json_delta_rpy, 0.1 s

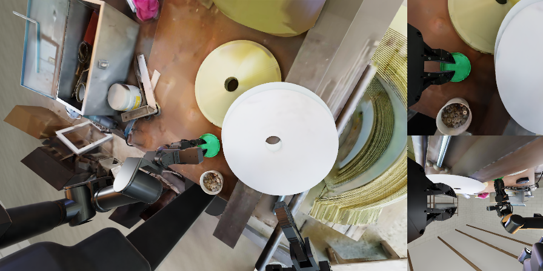R 256 -260 190, 52 85 0, 0 0 100, 27. L 207 70 30, 15 -19 -97, -78 -62 0, 21. Camera 468 -117 707, -30 28 -91, 48 -79 -40

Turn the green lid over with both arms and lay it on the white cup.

{"right": {"grip": 0.27}, "left": {"position": {"x": 0.8, "y": -0.6, "z": 0.2}, "grip": 0.59}}
